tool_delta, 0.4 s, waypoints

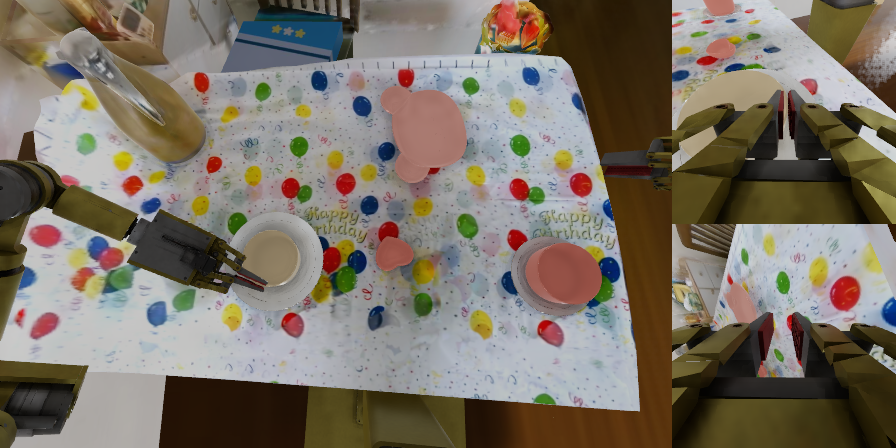R 438 494 219, -56 74 36, 63 67 -39, 20. L -183 557 30, 73 60 -35, -43 1 -90, 4. Camera 621, -6 97 24, 100 7 0

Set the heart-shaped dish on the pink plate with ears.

R498501502500499499502 L498500502500500500525
